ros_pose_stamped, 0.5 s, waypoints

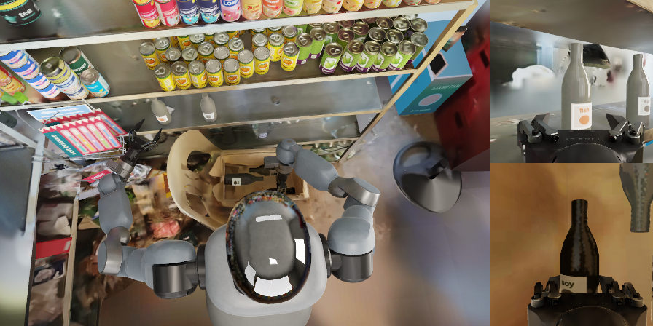R 304 -138 -519, -40 9 -91, 91 -5 -40, 57. L 586 379 -234, 82 -58 7, -58 -82 0, 86. Camera -9 31 951, 31 -1 -95, -9 -100 -2
right_pose: {position: {x: 0.3038, y: -0.1380, z: -0.5193}, orientation: {x: -0.714, y: -0.668, z: 0.119, w: 0.171}}
right_gripper: {position: 0.0571}
left_pose: {position: {x: 0.5858, y: 0.3790, z: -0.2339}, orientation: {x: 0.651, y: -0.206, z: 0.696, w: 0.221}}
left_gripper: {position: 0.0865}

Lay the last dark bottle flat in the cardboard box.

right_pose: {position: {x: 0.3026, y: -0.1369, z: -0.5306}, orientation: {x: -0.714, y: -0.668, z: 0.117, w: 0.174}}
right_gripper: {position: 0.0156}
left_pose: {position: {x: 0.5859, y: 0.3792, z: -0.2337}, orientation: {x: 0.651, y: -0.206, z: 0.696, w: 0.222}}
left_gripper: {position: 0.0857}
